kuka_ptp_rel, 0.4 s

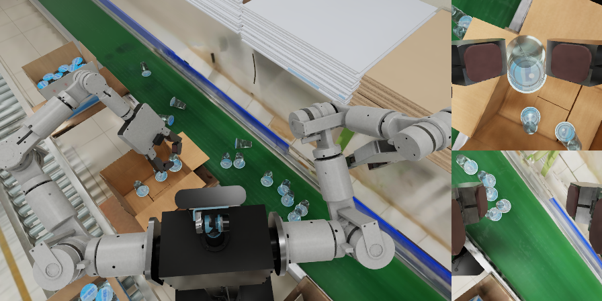R joints -145 -102 99 104 10 147 -158, 260 -511 439, 30 -1 -95, -3 -100 0, 101. L joints -28 57 13 -76 43 -88 -105, 414 160 308, -13 -43 -89, -88 47 -10, 8. Camera -196 -26 1313, 54 -2 -84, -7 -100 -2

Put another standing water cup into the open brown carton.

L: PTP_REL {A1 -2.44, A2 -2.75, A3 -3.33, A4 -8.25, A5 3.08, A6 -8.82, A7 8.62}
L: GRIP(0.0)
